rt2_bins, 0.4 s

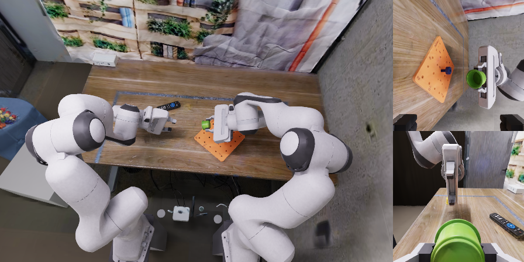R 489 -61 167, 1 93 -37, 100 -1 1, 40. L 470 120 168, 1 -95 -31, -1 -31 95, 78. Camera -104 -27 1222, 47 2 -88, 7 -100 2

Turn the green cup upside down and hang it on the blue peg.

0 132 115 119 72 128 127 147 124 172 116 181 129 128 0
